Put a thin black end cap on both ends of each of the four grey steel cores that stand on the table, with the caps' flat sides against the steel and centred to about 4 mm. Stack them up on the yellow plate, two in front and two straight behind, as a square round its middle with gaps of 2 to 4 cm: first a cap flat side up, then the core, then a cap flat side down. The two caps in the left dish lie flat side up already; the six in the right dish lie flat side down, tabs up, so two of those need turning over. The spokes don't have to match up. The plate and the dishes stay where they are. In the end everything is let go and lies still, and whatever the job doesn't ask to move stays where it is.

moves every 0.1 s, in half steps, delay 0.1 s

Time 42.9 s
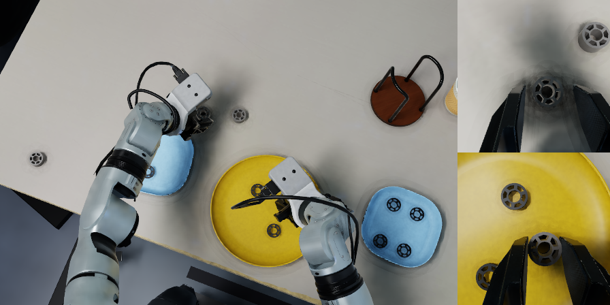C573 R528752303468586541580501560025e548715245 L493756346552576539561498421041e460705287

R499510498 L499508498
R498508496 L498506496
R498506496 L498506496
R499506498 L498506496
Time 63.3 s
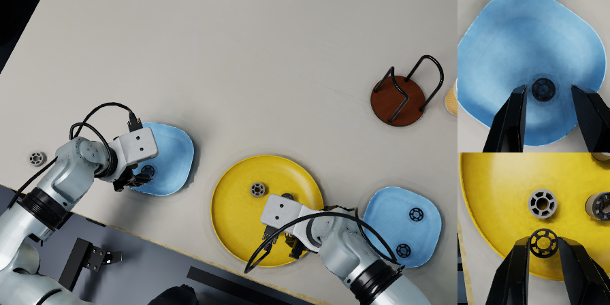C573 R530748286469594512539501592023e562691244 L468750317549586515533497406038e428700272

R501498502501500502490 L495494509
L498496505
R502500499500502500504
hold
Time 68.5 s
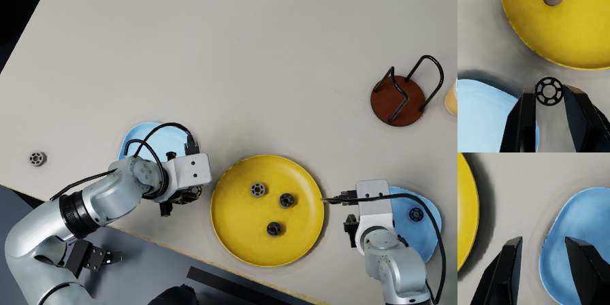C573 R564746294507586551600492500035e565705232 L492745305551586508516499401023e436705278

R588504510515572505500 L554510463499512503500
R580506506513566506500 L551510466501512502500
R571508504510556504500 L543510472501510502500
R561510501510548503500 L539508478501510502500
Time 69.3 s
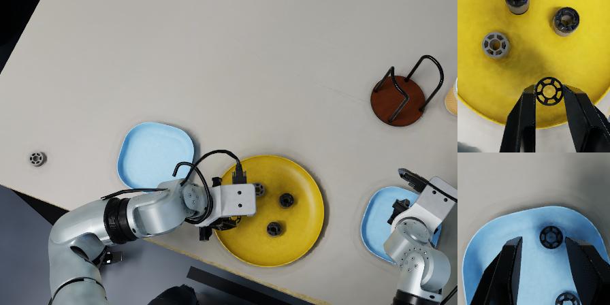C573 R586749297537580547579500438035e561710235 L508748294551586500503498400023e449711281

R507498501 L505502502e500492506
R503498501 L503500503e499490507
L503500497
hold
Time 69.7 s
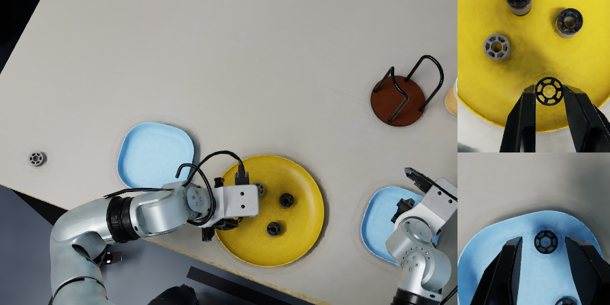C573 R588749297539580546576501435035e560710235 L508748294550587502504500400023e449710282

hold
hold
hold
hold
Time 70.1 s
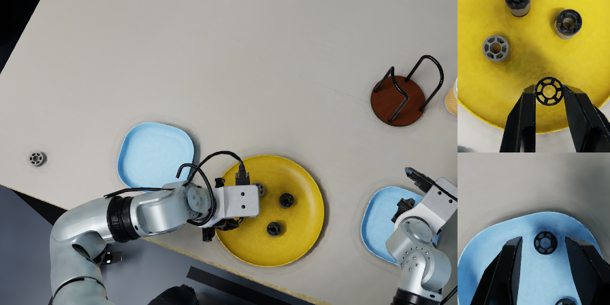C573 R588749297539579547576501435035e560710235 L508748294550586502504500400023e449710282

hold
hold
hold
R502504499 L507500501
R502510499 L512502502
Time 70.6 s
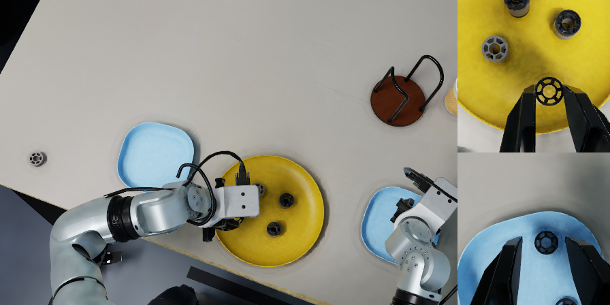C573 R588749297539579547576500435035e560710235 L509748294550586501503500400023e450710282

R501520497 L518514501
R501530497 L520526501
R501534497 L518532501
R499532498 L513534506
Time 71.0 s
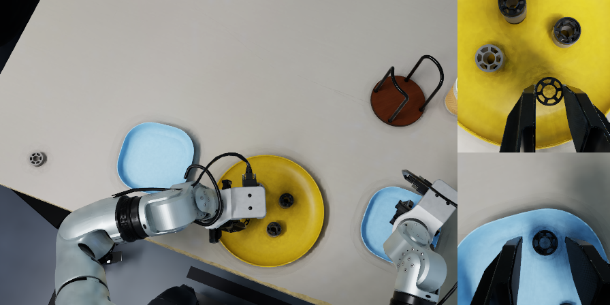C573 R588752296540579547576500436035e560711235 L511751294550586500503498400023e452711282

R501524497 L506528504
R499518498 L503522501
R499512498 L502512499
R497510499 L502506499
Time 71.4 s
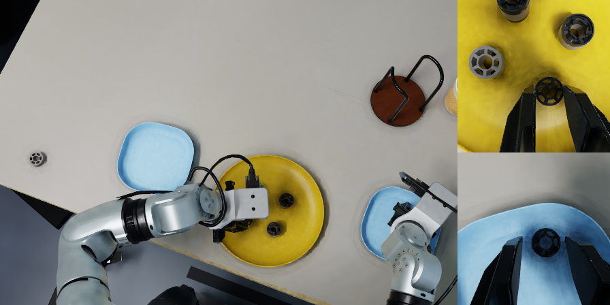C573 R588755296540579547576500435035e559712234 L512755294550586501503499400023e452712281

R499506498
R499506498
R499504498
R499504498
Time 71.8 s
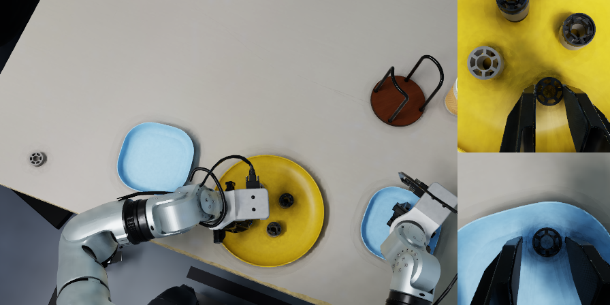C573 R588756296540579547576500435035e559712235 L513755294550586501503499400023e453712281

hold
hold
hold
hold
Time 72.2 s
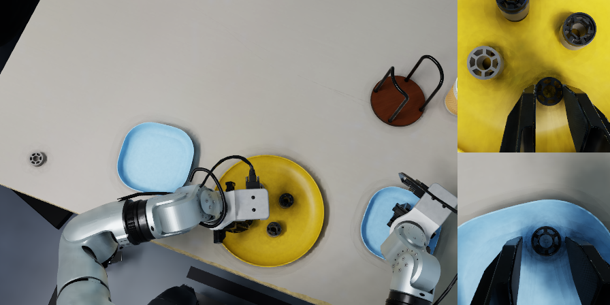C573 R588756296540579546576500435035e559712235 L513756294550586501504499400023e453713281

hold
R500500500500500500480 L500500500500502500514
R500500500500500500480 L500500500500502500514
R500500500500500500490 L500500500500502500509
R500500500500500500493
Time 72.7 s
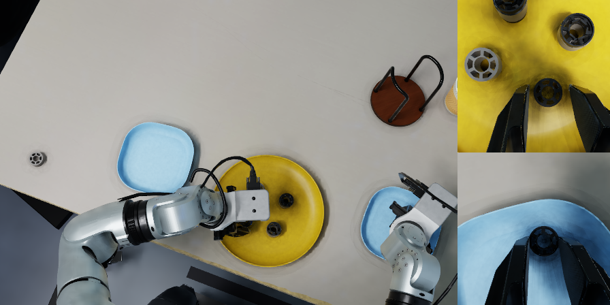C573 R588756296540579546576500435023e559712235 L513756294550586501503499400035e453713281

R500500500500500500493
R500500500500500500493
hold
R500492500 L500492500
R500484500 L500484500
R499470503 L500472500
R500456504 L500460500
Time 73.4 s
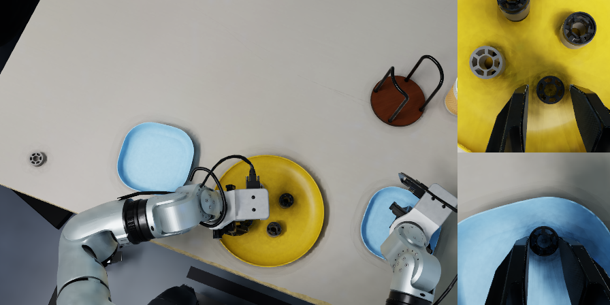C573 R588756296540580545576499435023e559712235 L512754295550587502503501400036e452712281

R488450507502494499490 L483458500497494497500
R474452506502490499490 L465460505497488497500
R454460508503484501490 L439466514500480494500
R440466507504480500490 L420474520500476494500
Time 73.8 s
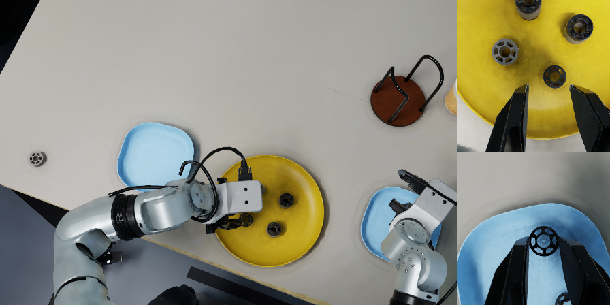C573 R585749296538580546578499438023e560711234 L508748297550586505508501400036e449710281

R422480506503472501490 L399480528501470493500
R409484509503468501490 L391482535504466490500
R398488509503464501490 L378484541506462487505e399460431
R393492507503462501490 L375480549507460486505e409450425
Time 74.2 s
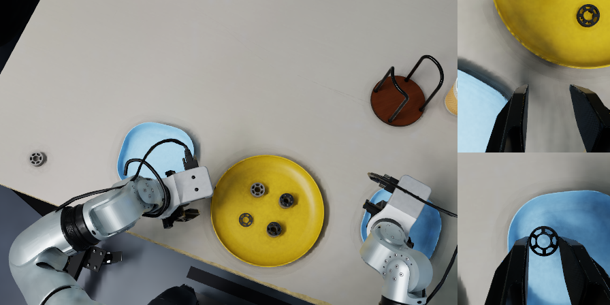C573 R572746297530580553587499451023e558714234 L487747301548586515529501404037e434707273

R388494507502462499490 L371480555509456485500
R386496505500460500490 L367480560511454485500
R386500505500460500490 L360480565514454486500
R389504504500462500490 L357482569514454488500
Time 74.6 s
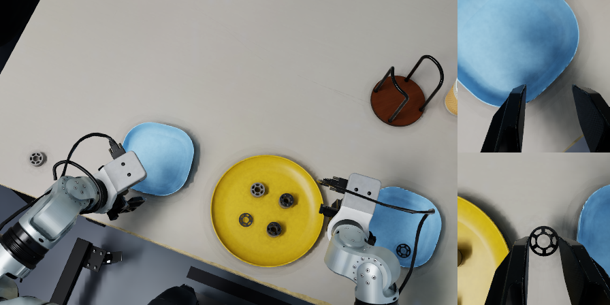C573 R553745299517579558596500472023e554717235 L462748308547583529554499416040e421700259

R394504504500464500490 L358488564512456493500
R398504503500464500490 L358494555509456494500
R406504503502466499490 L367500543507460495500
R415504502502470499490 L374506536505462496500
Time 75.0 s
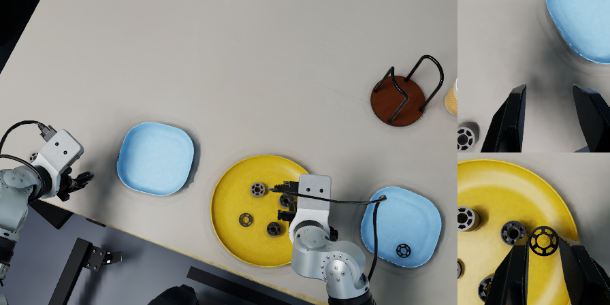C573 R534746299504580560600500493023e550719238 L438747319542579546574500432040e419699255

R428504503502474499490 L394506530505468496500
R437504504502478499490 L406508523501470497500
R451506502502482499490 L425514511497478499500
R461508501500486500490 L437516504497482499500
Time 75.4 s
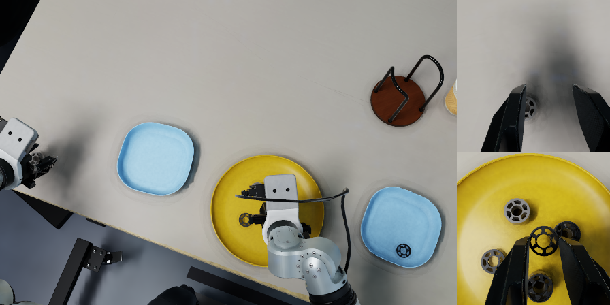C573 R522747300495579561600500508023e546720241 L422747325535576555585499447040e420700258

R475506502500492500490 L454512499498488501500
R481502501 L468510496498492501500
R490500502 L483508494
R494500500 L489504494
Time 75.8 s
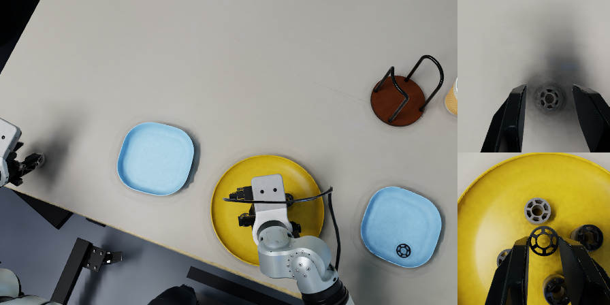C573 R519748300493579560599500513023e544720241 L415749326532575558588499452040e421701261

R496500502 L493504494
R496498502 L493502494
R496500500 L493502494
R496500500 L493502494
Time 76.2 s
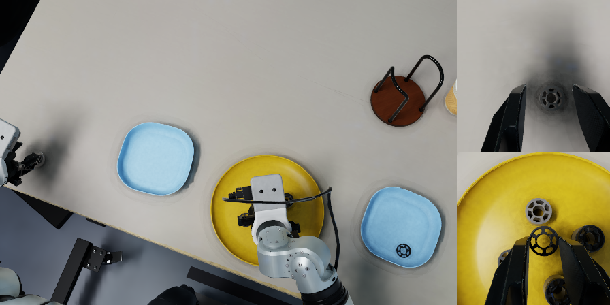C573 R518748300493579561599500513023e544720241 L415749326532575558588499453040e421701261

R496500500 L494502496
L495500498
L497500497
hold
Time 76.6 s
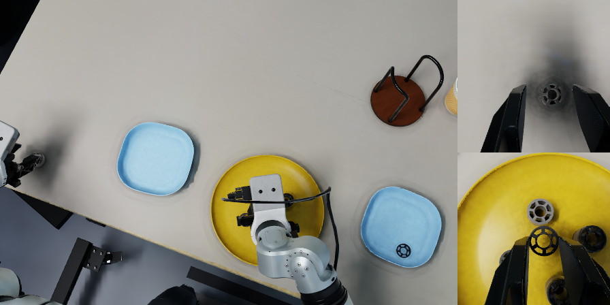C573 R518748300492579561599500513023e544721242 L414749326531576557588499453040e421701261

hold
L502496504
L501496502
hold
hold
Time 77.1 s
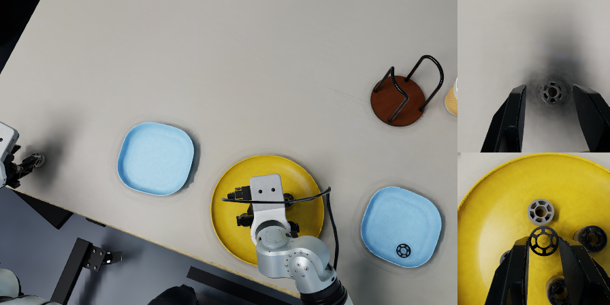C573 R518748300492579561599500513023e544721242 L414749325531576557588499453040e421701261

hold
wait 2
R497500510 L504506498
R497500519 L506512498
R498506531 L509522496
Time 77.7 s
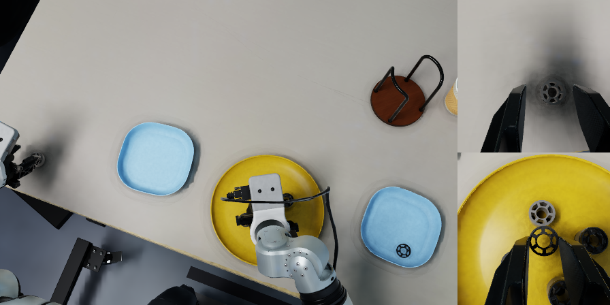C573 R517748301492579561599500513023e544720242 L414749325531576557588499453040e421701261

R499510535 L510532494
R499514530 L509536494
R500516522 L505536496
R503512512 L498530496
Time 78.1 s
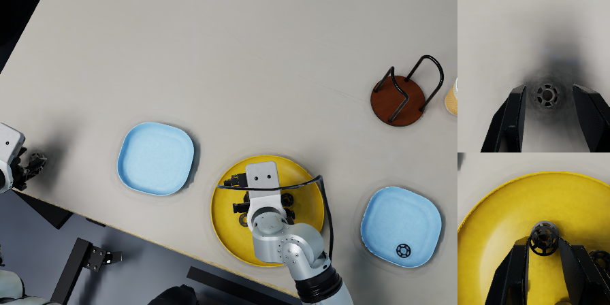C573 R516750306492579561599500513023e543718245 L416753325532575558588498453040e422703260

R503506507 L500524494
R504502505 L500518494
R504500505 L502512495
R503498503 L502510495
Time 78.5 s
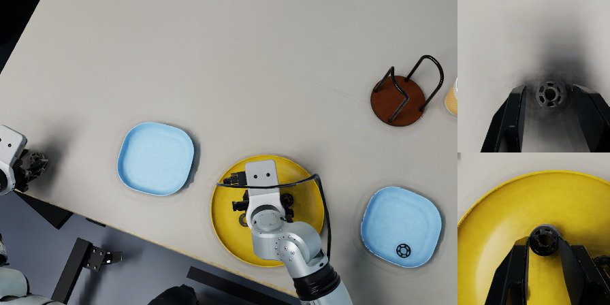C573 R516751307492579560599500513023e542718246 L416755325532575558588499453040e423704261

R505498502 L503510497
R505498502 L503510497
R503498503 L501508497
L501504497
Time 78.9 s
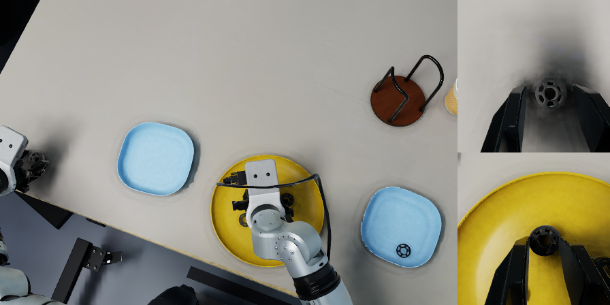C573 R516751307492579561599500513023e542718246 L416756325532576557588499453040e423704261

hold
hold
hold
hold
R500500500500498500514 L500500500500500500478
